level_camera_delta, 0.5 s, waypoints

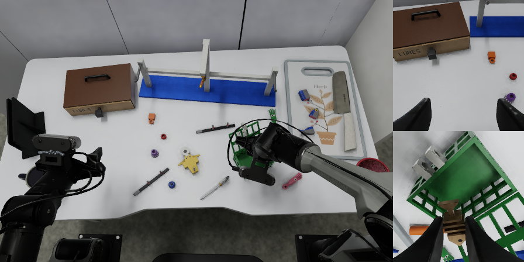R 146 756 260, 6 98 19, -95 0 31, 20. L -295 622 221, 8 66 74, 99 0 -11, 61. Camera 844, -4 92 40, 100 4 0

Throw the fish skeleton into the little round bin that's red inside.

R595418478515590523480 L500500500500500500499
